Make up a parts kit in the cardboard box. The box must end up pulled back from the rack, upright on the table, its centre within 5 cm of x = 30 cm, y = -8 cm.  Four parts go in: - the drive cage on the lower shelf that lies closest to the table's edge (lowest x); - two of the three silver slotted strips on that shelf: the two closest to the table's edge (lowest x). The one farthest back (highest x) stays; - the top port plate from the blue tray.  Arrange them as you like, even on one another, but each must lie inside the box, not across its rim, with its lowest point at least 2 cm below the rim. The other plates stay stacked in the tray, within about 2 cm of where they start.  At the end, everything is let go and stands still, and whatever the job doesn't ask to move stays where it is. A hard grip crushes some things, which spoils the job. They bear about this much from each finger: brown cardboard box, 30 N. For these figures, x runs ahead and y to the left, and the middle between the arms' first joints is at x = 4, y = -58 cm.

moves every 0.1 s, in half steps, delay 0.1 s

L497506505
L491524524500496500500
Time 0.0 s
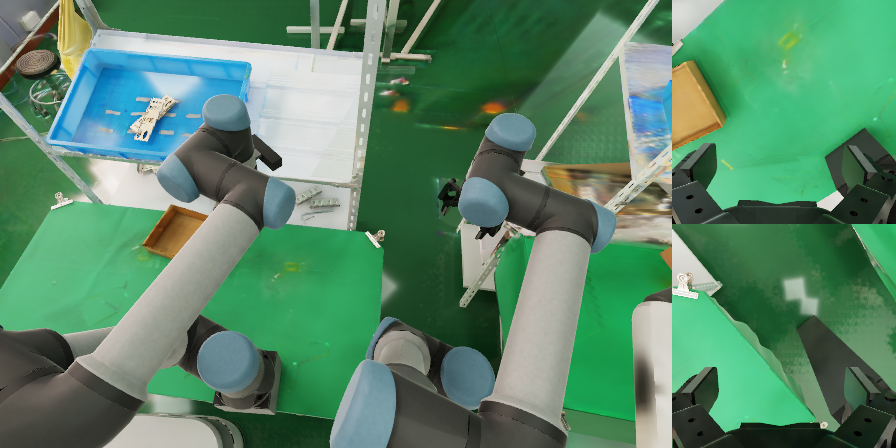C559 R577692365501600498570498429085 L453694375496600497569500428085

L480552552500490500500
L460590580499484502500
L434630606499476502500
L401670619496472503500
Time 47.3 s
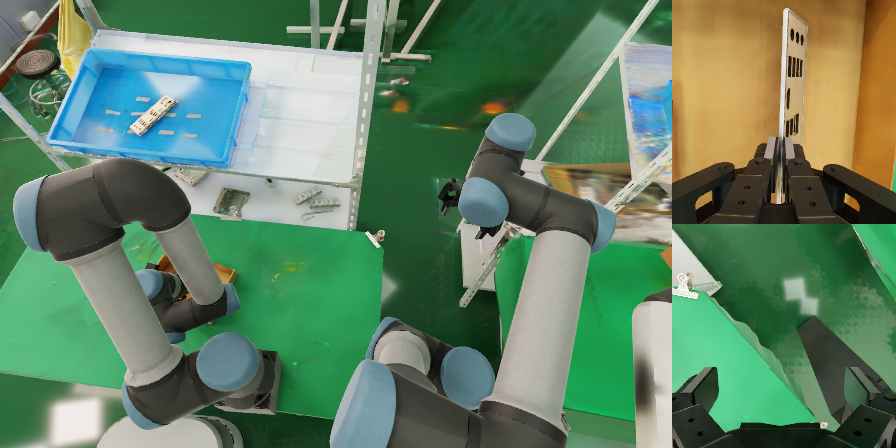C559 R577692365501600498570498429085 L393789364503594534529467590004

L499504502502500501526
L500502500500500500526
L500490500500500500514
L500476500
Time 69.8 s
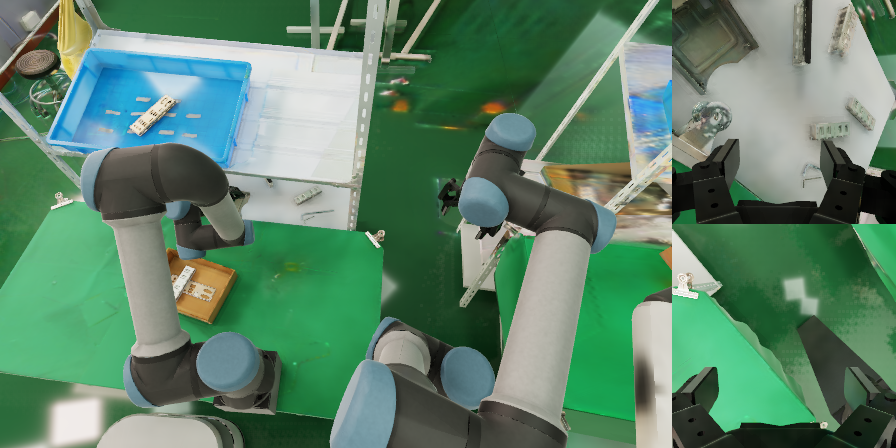C559 R577692365501600498570498429085 L424785444538574556568437537055

L670558608557588552500
L668556593556584549500
L664554578554578545500
L655552565552572540500
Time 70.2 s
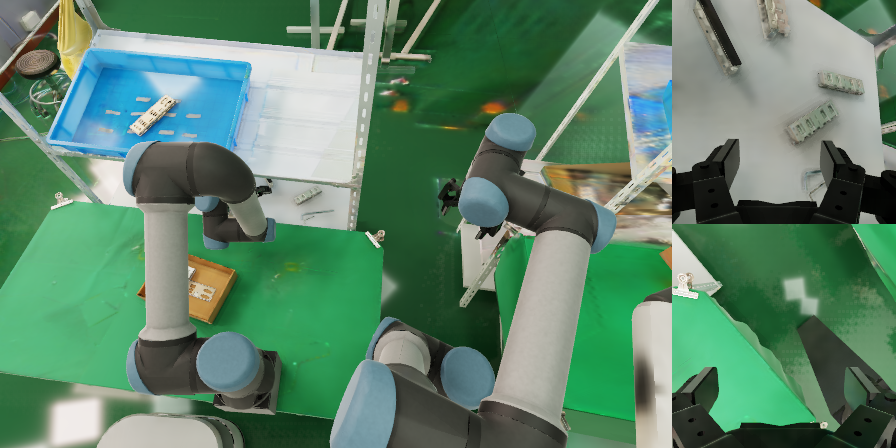C559 R577692365501600498570498429085 L444791458544569557587451494055

L645548554547564536500
L632544543544558532500
L617540534537550529500
L598536527533542524500
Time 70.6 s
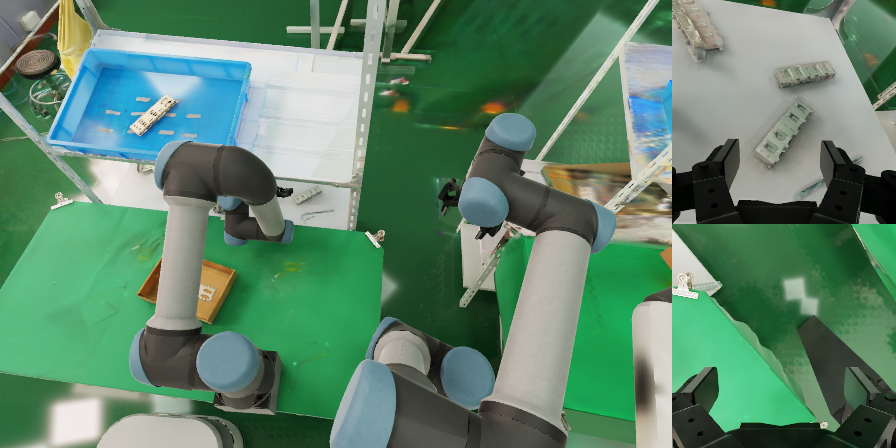C559 R577692365501600498570498429085 L462797465549565558587469461055

L577530519526532519500
L554524512518522513500
L534516507512514508500
L518512504507508503500
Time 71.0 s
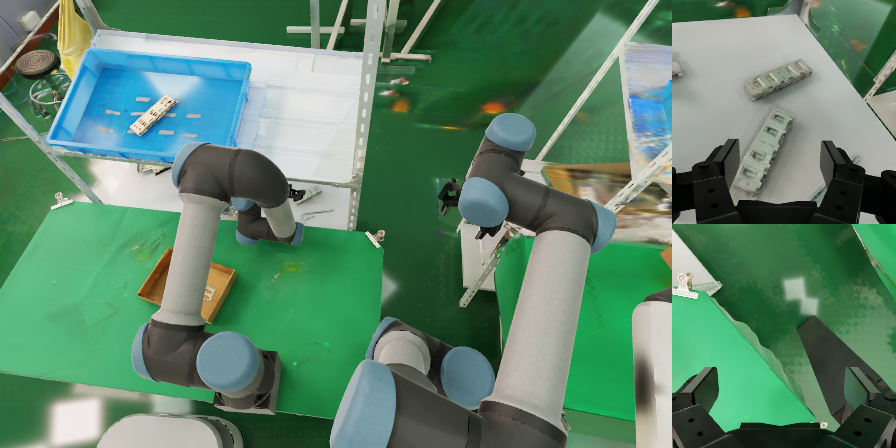C559 R577692365501600498570498429085 L472800468552563558582482445055

L508508502504504502500
L502508501
L500506500
L500506500
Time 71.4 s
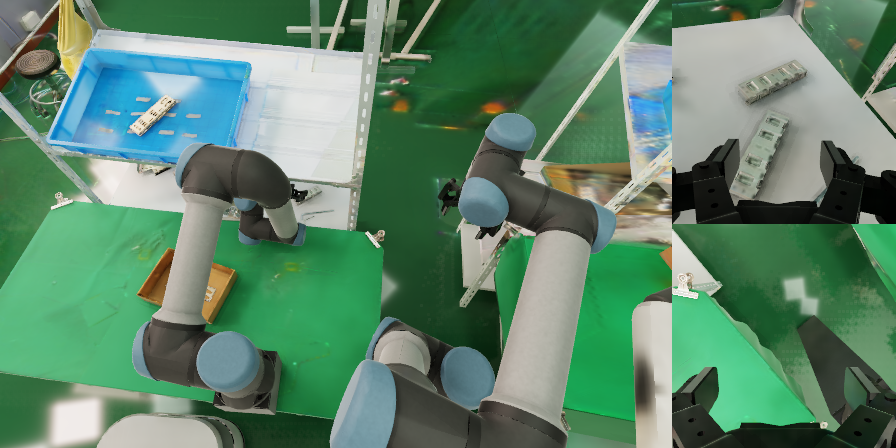C559 R577692365501600498570498429085 L474800468553562558581485443055

hold
hold
hold
hold
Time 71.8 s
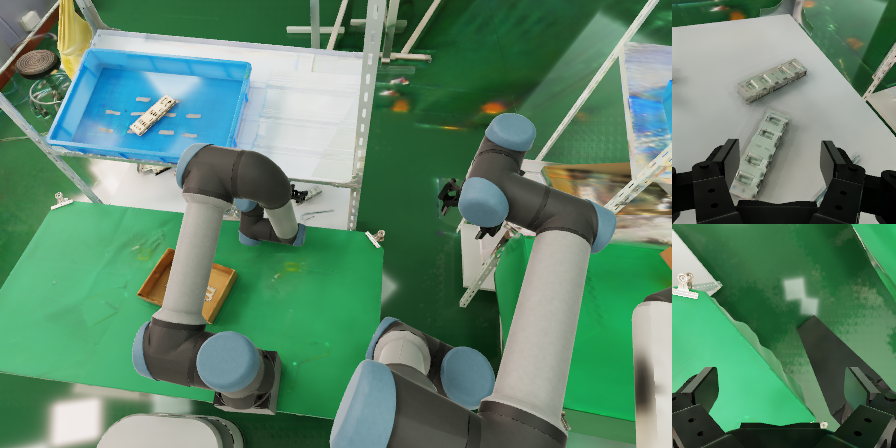C559 R577692365501600498570498429085 L474801468553562558580485443055

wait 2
L502504505500502504500
L512518521499508515500
L526538543500516529500
L541558564498526546500
L554574577497534558500
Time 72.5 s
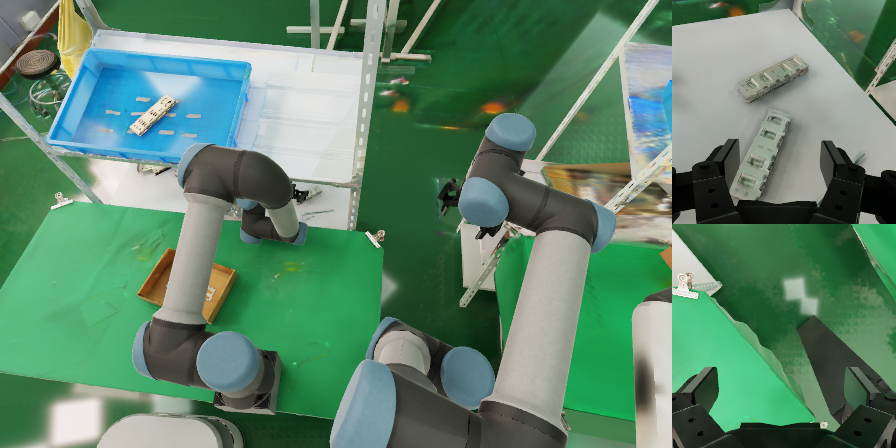C559 R577692365501600498570498429085 L475803470551565556579489440055

L563580581495542566500
L565576577494546568500
L560564564494544564500
L548548547496538551500
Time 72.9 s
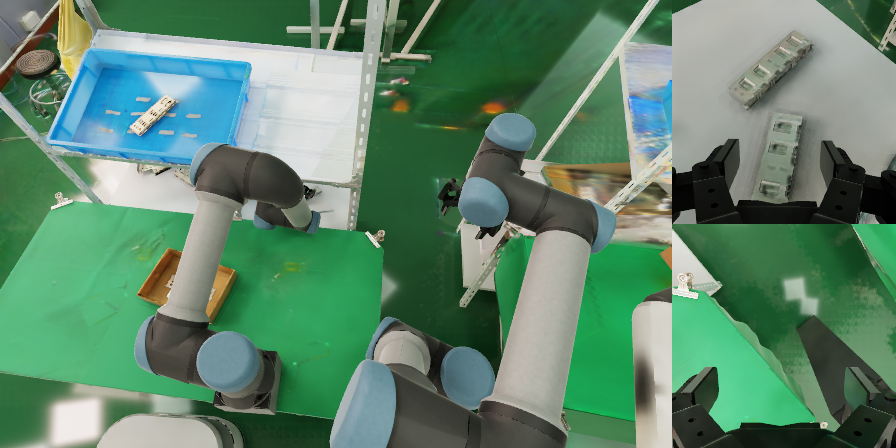C559 R577692365501600498570498429085 L482812480541578548570507429055

L533532529497526534500
L519518516497516521500
L510510507499508511500
L505506503499504506500
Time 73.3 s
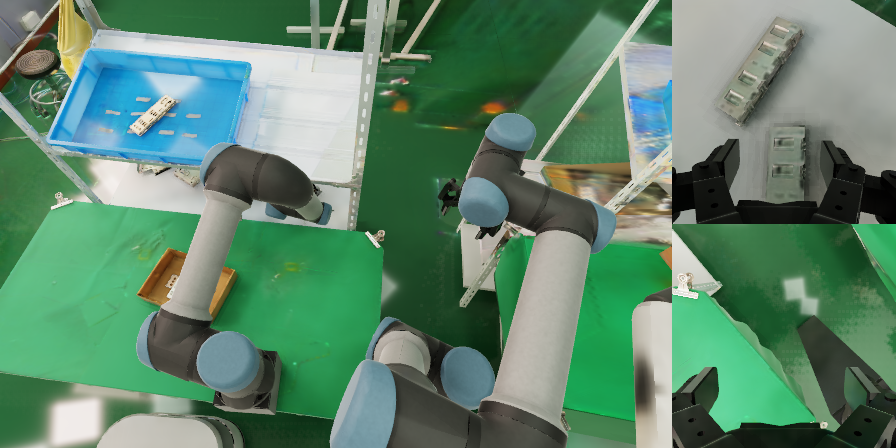C559 R577692365501600498570498429085 L486816484533585542558517420055

L502504501
hold
hold
hold
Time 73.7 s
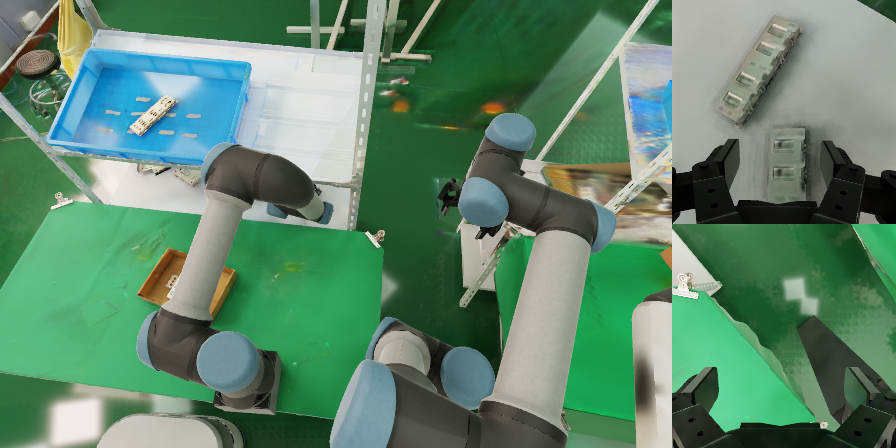C559 R577692365501600498570498429085 L487817485532585541557518420055

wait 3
L502512501
L502524501
L502526501
L502532501
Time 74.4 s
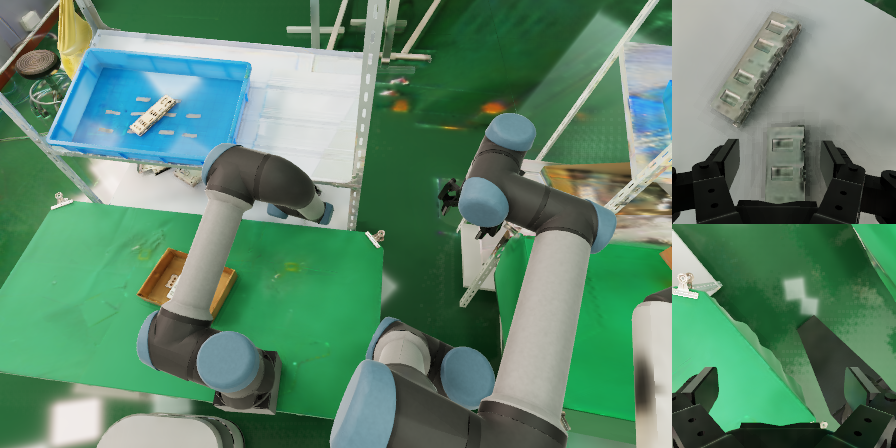C559 R577692365501600498570498429085 L487818484532585541557518420055

L502536501
L500534500
L500530500
L499520502
